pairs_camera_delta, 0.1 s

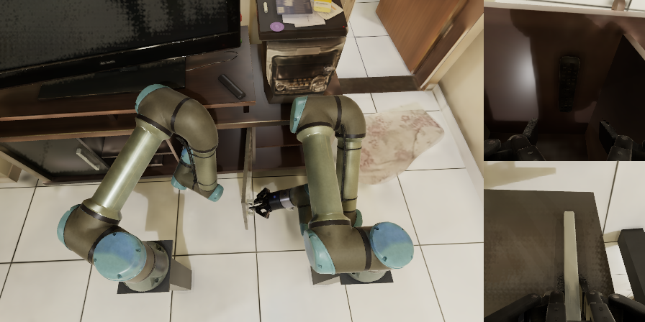R 46 197 1229, -74 27 62, -7 88 -47, 17. L -219 -82 1422, -5 -19 98, -99 10 -3, 71. Camera 1408, -2 -46 -89

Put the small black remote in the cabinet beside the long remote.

R: grip=-17 | L: position x=+11 y=+31 z=-77 rotation rx=-1.1 ry=-0.4 rz=-1.1 grip=+1
